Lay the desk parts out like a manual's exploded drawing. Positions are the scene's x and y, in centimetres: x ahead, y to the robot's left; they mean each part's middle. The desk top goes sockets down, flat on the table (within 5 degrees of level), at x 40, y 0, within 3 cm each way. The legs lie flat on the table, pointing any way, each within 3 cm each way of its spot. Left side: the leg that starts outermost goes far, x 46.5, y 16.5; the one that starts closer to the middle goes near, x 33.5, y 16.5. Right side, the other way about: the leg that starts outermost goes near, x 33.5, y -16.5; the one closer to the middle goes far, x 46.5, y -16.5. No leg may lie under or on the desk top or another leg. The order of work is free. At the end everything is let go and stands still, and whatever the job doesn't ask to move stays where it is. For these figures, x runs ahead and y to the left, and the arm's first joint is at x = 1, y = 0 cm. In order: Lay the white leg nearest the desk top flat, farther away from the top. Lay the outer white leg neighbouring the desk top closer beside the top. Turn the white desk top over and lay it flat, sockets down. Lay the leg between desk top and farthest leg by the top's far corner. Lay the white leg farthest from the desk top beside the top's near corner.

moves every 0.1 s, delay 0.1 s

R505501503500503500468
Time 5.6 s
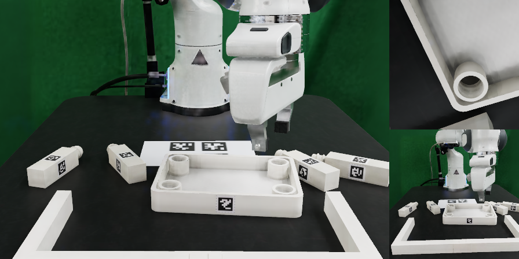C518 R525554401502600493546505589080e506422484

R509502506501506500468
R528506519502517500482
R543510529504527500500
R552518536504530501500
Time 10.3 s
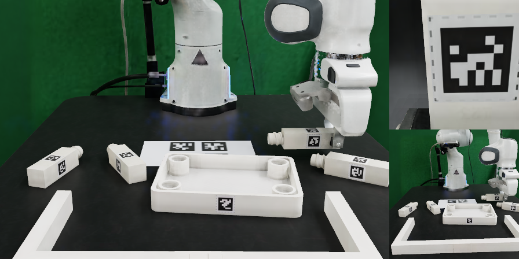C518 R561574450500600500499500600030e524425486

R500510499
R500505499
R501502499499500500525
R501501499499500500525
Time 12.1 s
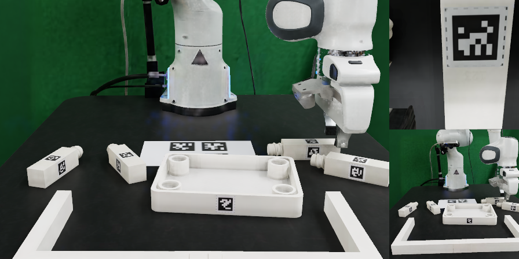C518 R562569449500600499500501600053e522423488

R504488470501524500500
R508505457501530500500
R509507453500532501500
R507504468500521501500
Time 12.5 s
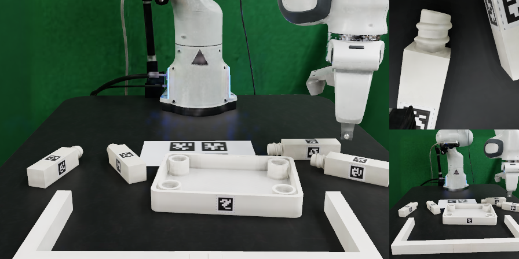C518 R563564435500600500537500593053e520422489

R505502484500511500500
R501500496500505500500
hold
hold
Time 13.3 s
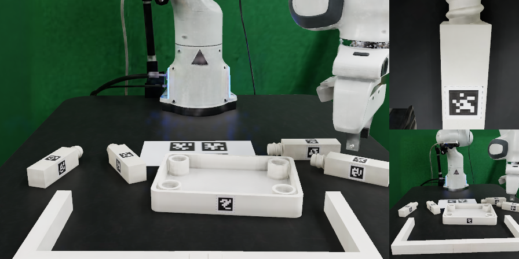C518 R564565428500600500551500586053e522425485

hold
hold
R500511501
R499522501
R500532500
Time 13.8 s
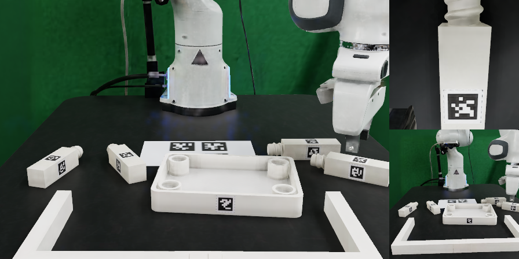C518 R564568429499600500551500586053e523426484

R500532499
R501518499
R501506499
R500497499
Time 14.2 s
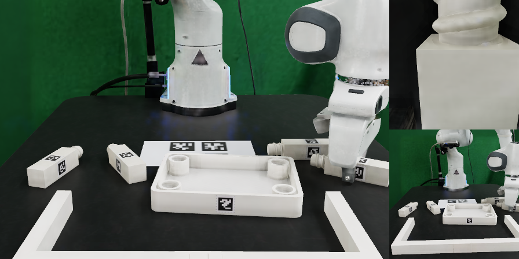C518 R564578429499600500551500586053e527433477

R499498500
hold
hold
R500499501500500500460
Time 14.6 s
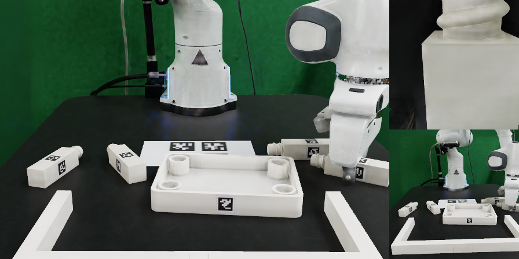C518 R564578428499600500551501586053e527433477

R500499501500500500460
R500500500500500500461
R500500500500500500471
R500493500500500500471
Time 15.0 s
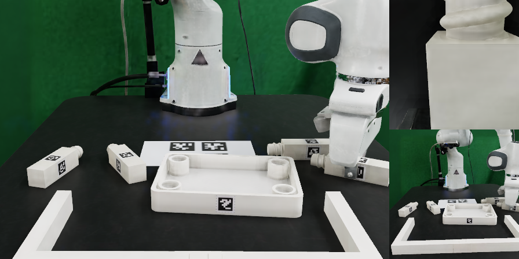C518 R564578428499600500551501586030e527432478

R500486500500500500471
R497473498500505500490
R493466496500509500490
R484476487500519500490
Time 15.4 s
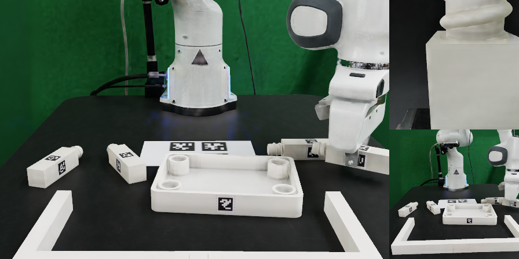C518 R563571427499600499555501583030e525429481

R479490481501529499490
R479508479501528499490
R483514481500525500490
R492513489500514500490
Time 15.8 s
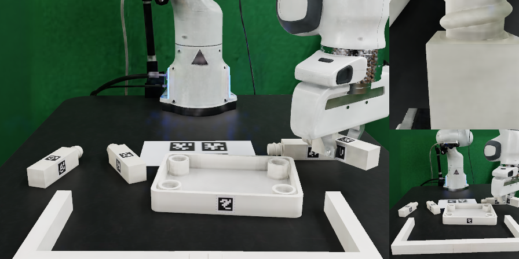C518 R554567420499600500583501556030e521426483

R498509495500505500490
R501502499
hold
hold
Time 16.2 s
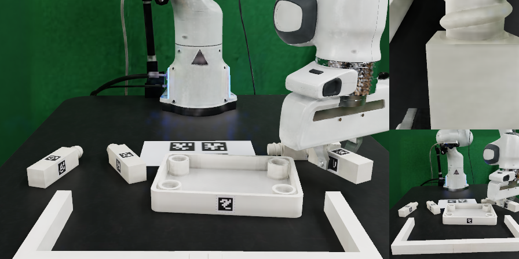C518 R553570418499600500587501549030e523429480

hold
R500507500
R500514500
R501519499
R501518499
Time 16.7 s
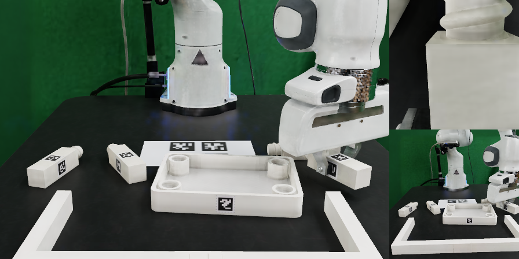C518 R553574418499600501587501549030e523430478

R501510499
R500504499
R500501499499500499525
R500501500499500500525
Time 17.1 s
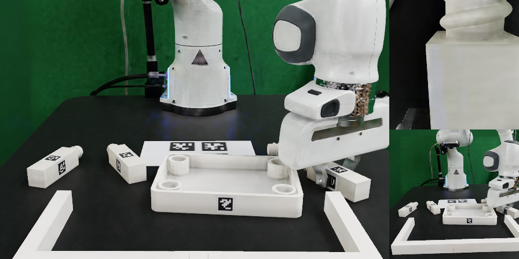C518 R553578418499600500587501549032e525433475

R500502500500500500520
R500501500
hold
hold
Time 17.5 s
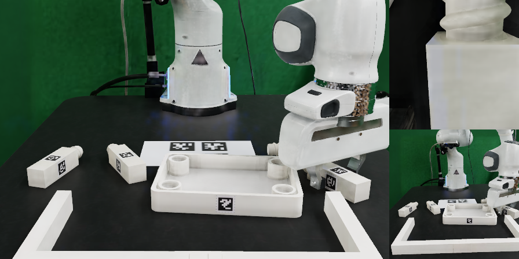C518 R553578418499600500587501549053e525433476

hold
R500492500
R500483500
R499467500500501500500
R497459501500503500500
R485473497500515500480
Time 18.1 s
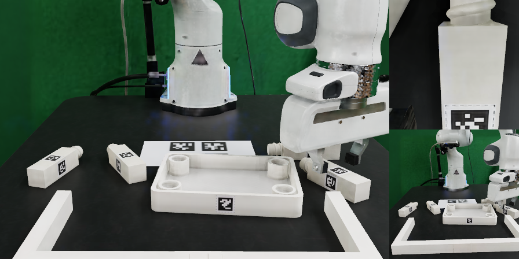C518 R553569417499600500588501547053e523429480

R474490493500526500480
R466505488500532500490
R468504486500535499500
R479502490500523500500
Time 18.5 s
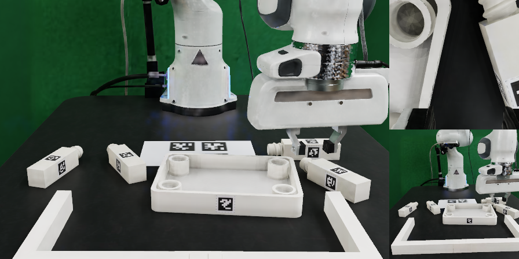C518 R541564414499600500600501508034e519425484

R489502495500511500500
R499502500500505500500
R500501500
hold
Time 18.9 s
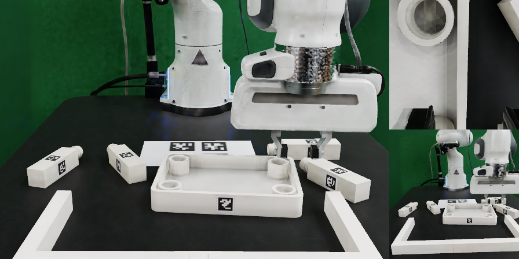C518 R537565412499600501600501491034e519426482

hold
R500511499
R500522500
R500532499
R501532499
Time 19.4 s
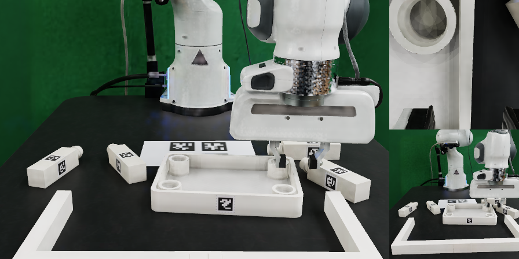C518 R537571412499600501600501491034e520428479

R500518498
R500506498
R501498499
hold
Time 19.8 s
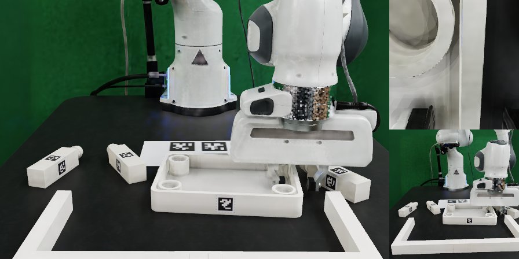C518 R537577411499600500600501491034e522433474

hold
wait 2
R500500500500500500466
R500500500500500500466
R500500500500500500481
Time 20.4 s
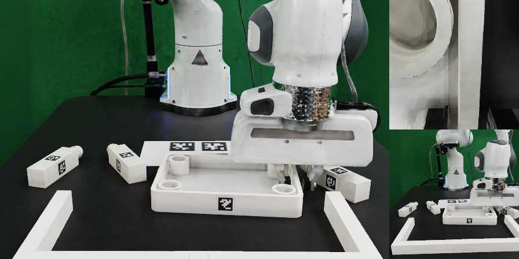C518 R537577411499600500600501491013e522433474

R500500500500500500494
R500496501500500500494
R500492501500500500494
R500483501
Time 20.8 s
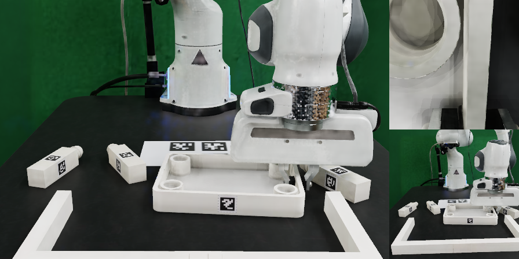C518 R537577411499600500600501491006e521433475

R499477500
R499478501
R499483501
R500493501
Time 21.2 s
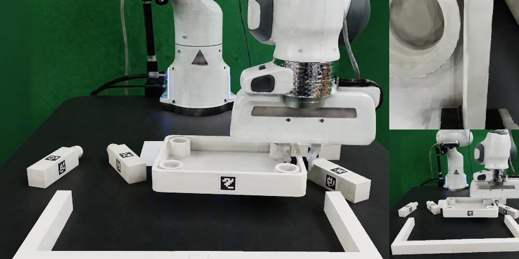C518 R537569411500600501600500491006e520428480

R500498501
hold
hold
hold
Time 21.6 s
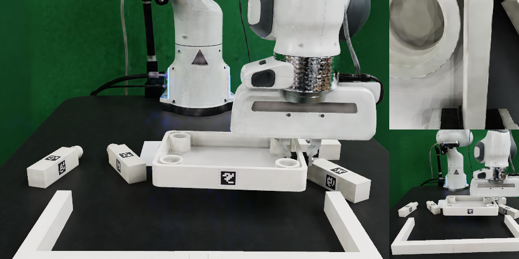C518 R537568412500600501600500491006e519427481

hold
R499496501499498498494
R497493502500495497494
R492480507501487489494
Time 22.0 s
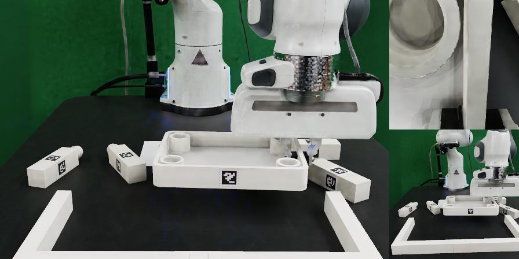C518 R537567412501600500600499493006e518426481

R492481506501488490494
R488475507501486486494
R496485507501488491494
R493475509504484485494
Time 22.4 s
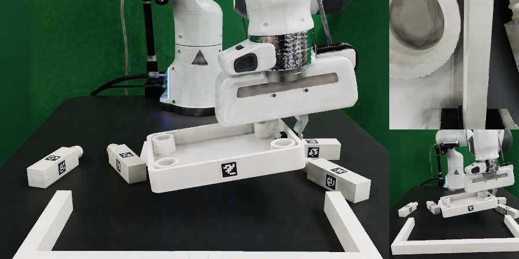C518 R533559414515599502598485512006e509421486

R492476509504483486494
R487462512507478478494
R491473508504483485494
R489468510509480482494
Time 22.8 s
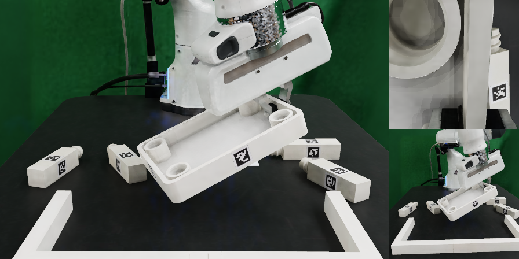C518 R529547419535592516585462536006e503417493

R494482509507484489494
R487469511513480483494
R489479506506484488494
R486471511515478485494
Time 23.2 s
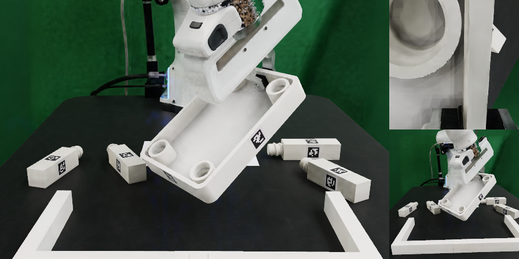C518 R526537424546580538563441550006e499417494

R481468516520468482494
R476463519531462481494
R471468512530464485494
R477481516532465490494
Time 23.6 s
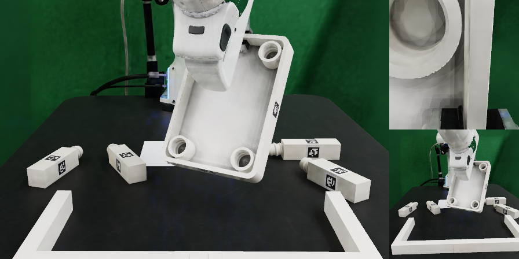C518 R517523433536550579521413545006e494424483

R480487516531467493494
R483499515531474496494
R486509514530482499494
R492516513527491500494
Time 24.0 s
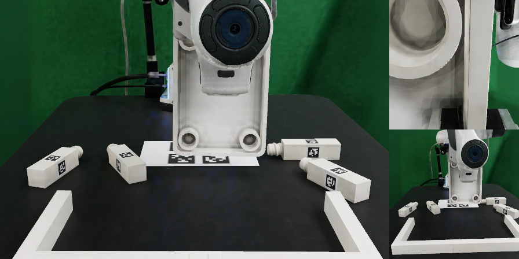C518 R509520441499504600501400504006e493439466

R496516511523497500494
R498511507516500501494
R499508505512501501494
R501504501506501500494
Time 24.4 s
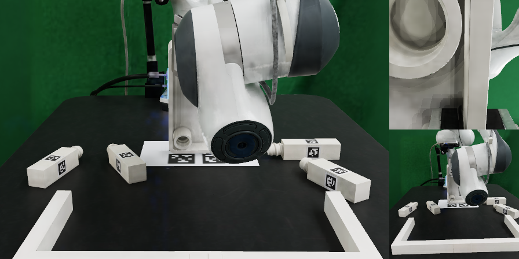C518 R507527446493474596503403474006e493453457

R502502500503500499494
R502500499
hold
hold
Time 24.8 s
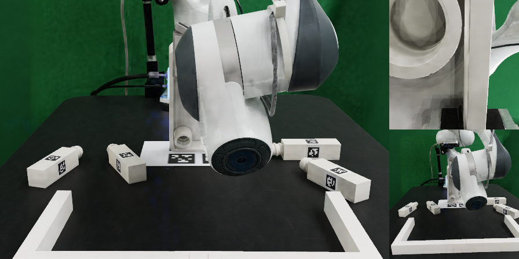C518 R507527447493470595503405470006e493455456

hold
hold
R500500500501501500516
R500500499501501500516
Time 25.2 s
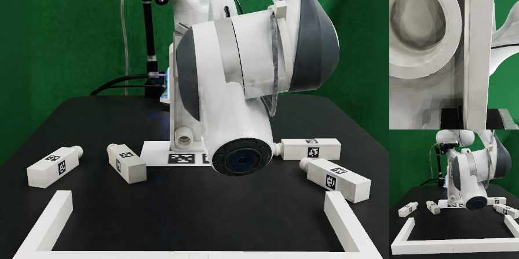C518 R507527447493470595502405470008e493455456

R500500499500501500512
hold
hold
hold
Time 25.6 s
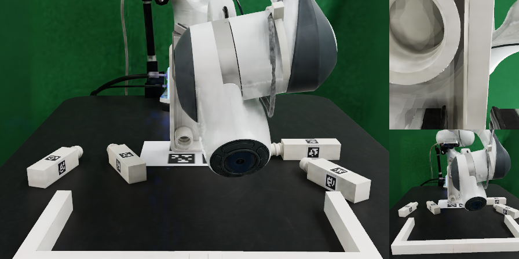C518 R507527446494470595502405470022e493455456

hold
R501501499499500500500
R501502497497500500500
R501504488491500499514
R501506480485500499514
R502511473479499498518
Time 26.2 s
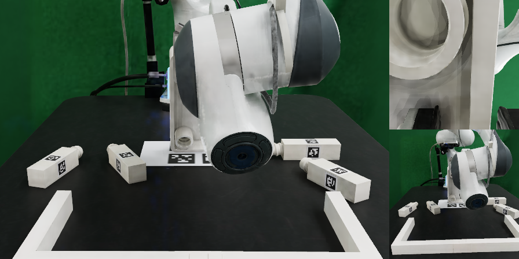C518 R508529443494479598502402479032e493455456

R502517471476499497512
R502525473475499497517
R501528475475500498512
R500533479475500498516
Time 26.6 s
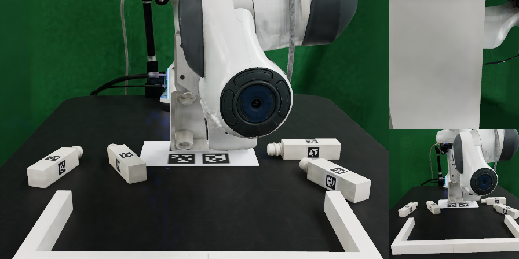C518 R509538431494515599499401515055e494451458

R500535481475499497511
R500539485475499497516
R501541486475499498511
R500538489477499498506
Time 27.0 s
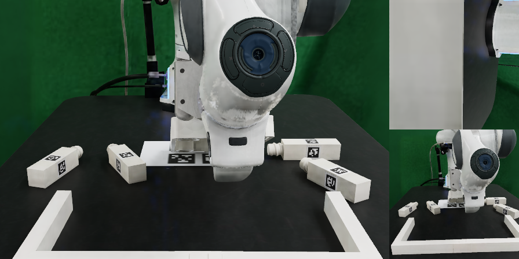C518 R509554422495551586497414551076e493447461

R500534489479499498500
R500526492484500498500
R500520495488500499500
R500510494494499500500
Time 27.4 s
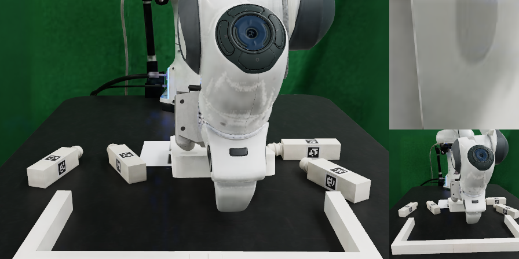C518 R509567417496573569495431572079e493444463

R500504491497499500500
R501500486
R501501482
R502501484
